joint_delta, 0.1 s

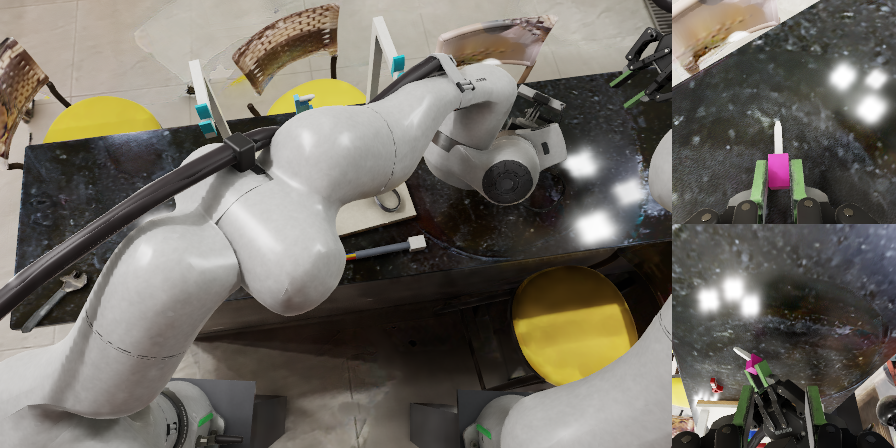R joints -13 40 -18 -77 30 90 34, 601 -497 171, -19 47 -86, -93 -37 0, 36. L joints -36 58 -15 -75 87 158 -89, 573 -329 48, 63 -31 -71, -44 -90 0, 14. Camera 75 5 917, 32 2 -95, 4 -100 -1

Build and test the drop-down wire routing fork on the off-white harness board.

R500500500500500500500499 L514384509345520511424486
